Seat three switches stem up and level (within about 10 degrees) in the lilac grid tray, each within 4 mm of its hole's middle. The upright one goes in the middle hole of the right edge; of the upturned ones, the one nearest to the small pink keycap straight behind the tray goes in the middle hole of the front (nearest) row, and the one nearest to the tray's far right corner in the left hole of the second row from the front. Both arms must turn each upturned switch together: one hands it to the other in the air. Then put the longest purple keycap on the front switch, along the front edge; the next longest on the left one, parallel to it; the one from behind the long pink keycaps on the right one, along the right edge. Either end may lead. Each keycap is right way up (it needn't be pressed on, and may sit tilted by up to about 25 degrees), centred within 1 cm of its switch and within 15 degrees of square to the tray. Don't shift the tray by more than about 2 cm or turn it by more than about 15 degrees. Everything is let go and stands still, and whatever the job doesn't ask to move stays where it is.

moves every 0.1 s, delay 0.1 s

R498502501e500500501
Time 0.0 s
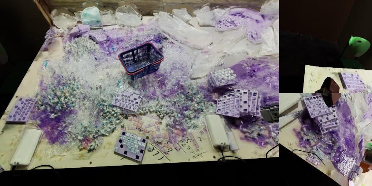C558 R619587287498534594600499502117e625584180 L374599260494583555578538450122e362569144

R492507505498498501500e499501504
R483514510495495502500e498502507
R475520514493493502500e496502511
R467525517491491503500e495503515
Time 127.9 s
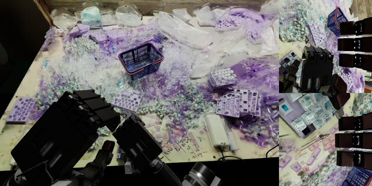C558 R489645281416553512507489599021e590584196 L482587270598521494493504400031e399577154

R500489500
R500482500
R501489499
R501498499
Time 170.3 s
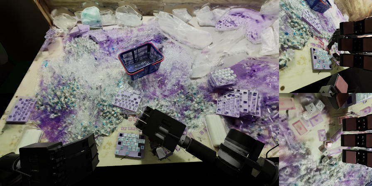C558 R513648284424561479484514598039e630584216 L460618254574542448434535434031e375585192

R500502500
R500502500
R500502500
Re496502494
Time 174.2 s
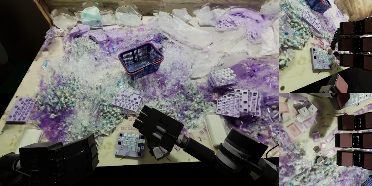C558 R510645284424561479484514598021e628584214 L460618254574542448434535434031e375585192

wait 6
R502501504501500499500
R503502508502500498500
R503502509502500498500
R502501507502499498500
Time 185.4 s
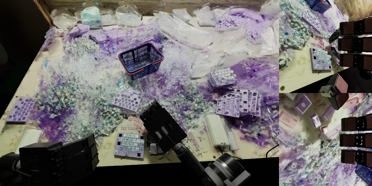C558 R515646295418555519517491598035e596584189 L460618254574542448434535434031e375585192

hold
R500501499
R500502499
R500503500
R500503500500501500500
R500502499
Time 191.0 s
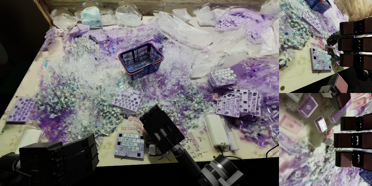C558 R515650295418554520519491598018e593584192 L460618254574542448434535434031e375585192

R500489499
R500497499
hold
hold
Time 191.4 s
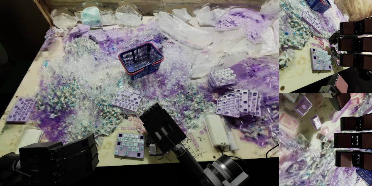C558 R515646295418554520519491598018e595584188 L460618254574542448434535434031e375585192

hold
R495493499499501500500e499499495
R482476493497503500500e495497483
R471462485495504501500e493495474
R474467484495502502500e494496480
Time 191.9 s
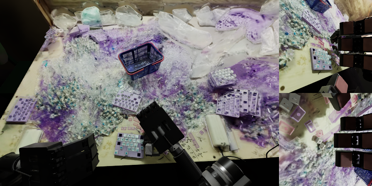C558 R510640293419555521522494597018e594583185 L460618254574542448434535434031e375585192

R488486492498500502500e497498491
R498497499
hold
hold
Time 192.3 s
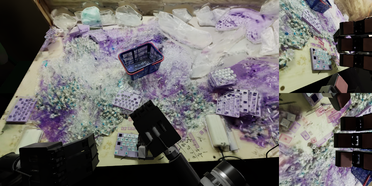C558 R506634290419554520523498597018e592582180 L460618254574542448434535434031e375585192

hold
R492503495498501501500e495499499
R473509484494501501500e483496499
R455514470489501502500e473492498
R447515462487500502500e469490498
R450514462488499501500e471490499
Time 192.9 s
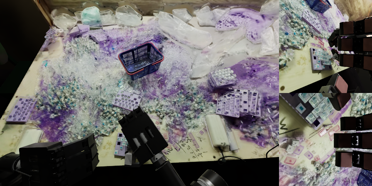C558 R493639280418556515525509596018e585580179 L460618254574542448434535434031e375585192

R467508474492500500500e481492499
R487502490497500501500e493497500
R497500498
hold
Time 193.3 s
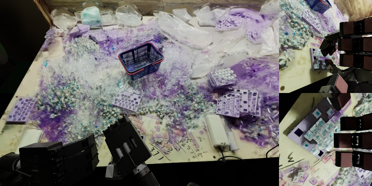C558 R481642271418556510524519595018e577577179 L460618254574542448434535434031e375585192

hold
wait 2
R500502500499500500500
R500503500498500500500
hold
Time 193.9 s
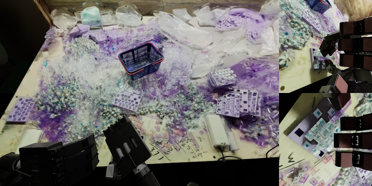C558 R481642271418557509524520595018e577577179 L460618254574542448434535434031e375585192

R500501500499500500500
R499502500
R499502500499500500500
R500502500
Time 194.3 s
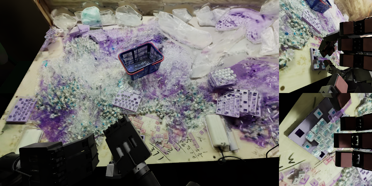C558 R481643271418557508524521595018e577577179 L460618254574542448434535434031e375585192

R500502500
R500502500
R500501500
R500501500
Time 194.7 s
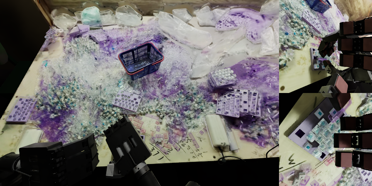C558 R481644271418557508524521595018e577577180 L460618254574542448434535434031e375585192

R500502501
Re503503504
Re503502503
hold
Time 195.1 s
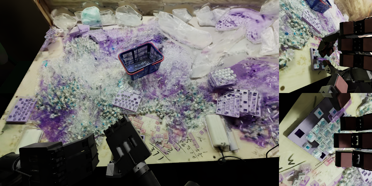C558 R481644271418557508524522595018e578578181 L460618254574542448434535434031e375585192

hold
hold
hold
hold
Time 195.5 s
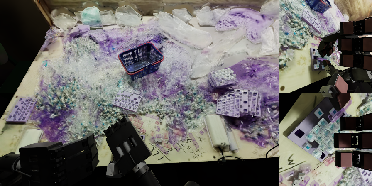C558 R481645271418557508524522595018e578578181 L460618254574542448434535434031e375585192

R500500500500500500514
R500500500500500500514
hold
hold
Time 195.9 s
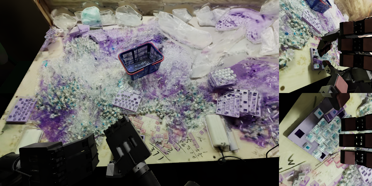C558 R481645271418557508524522595031e578578181 L460618254574542448434535434031e375585192

hold
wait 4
R500497500
R501495500
R504491499
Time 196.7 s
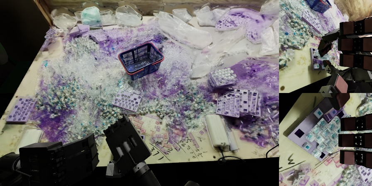C558 R481644271418557508524522595031e578578180 L460618254574542448434535434031e375585192

R505487499
R505487500
R506487500
R504492500
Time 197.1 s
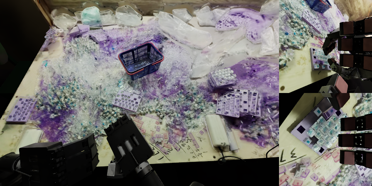C558 R483638271418557508524522595031e580578177 L460618254574542448434535434031e375585192

hold
hold
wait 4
R500500500500500500490
R500500500500500500490
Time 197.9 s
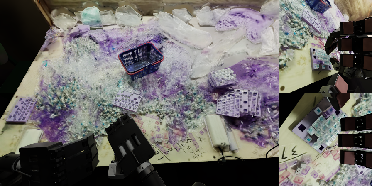C558 R484637271418557508524522595025e581578176 L460618254574542448434535434031e375585192

hold
hold
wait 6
R508505511501501499500e502502506
R530515539504503497500e508507521
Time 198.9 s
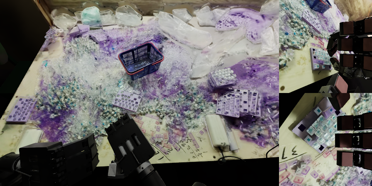C558 R485638272418557508524521595021e582579178 L460618254574542448434535434031e375585192

R553522567507504495500e516511537
R565521580508504494500e520511545
R562515573508503495500e518508542
R542507548505502497500e512504528
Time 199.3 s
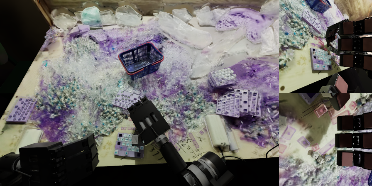C558 R506646300422560518530511595021e587582191 L460618254574542448434535434031e375585192

R517502519e504501511
R503500504
hold
hold
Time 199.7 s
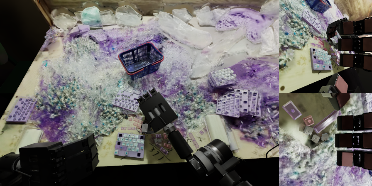C558 R514647309424561521532507595021e589583197 L460618254574542448434535434031e375585192

hold
R499502500
R499504500
R500504501
R500503501
R500503500
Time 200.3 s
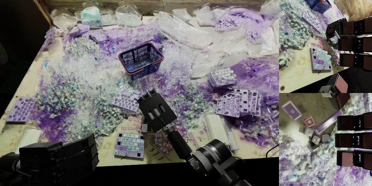C558 R513649309424561521532507595021e589583198 L460618254574542448434535434031e375585192

R500503500
R500503501
R500502501
R500502500
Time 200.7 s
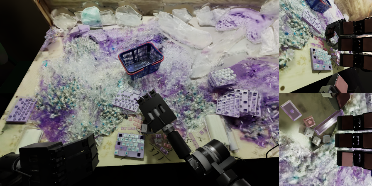C558 R513650309424561521532507595021e588583199 L460618254574542448434535434031e375585192

R500502500
R500502500
R500502500
R500502500
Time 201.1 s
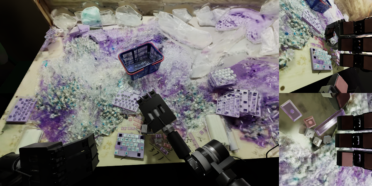C558 R513651309424561521532507595021e588582199 L460618254574542448434535434031e375585192

R500502500
R500502500
R500502500
R500502500
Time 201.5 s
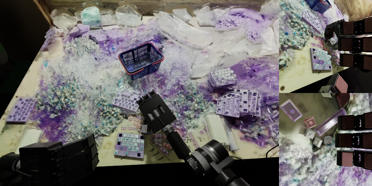C558 R513652309424561521532507595021e588582200 L460618254574542448434535434031e375585192

R500502500
hold
hold
hold
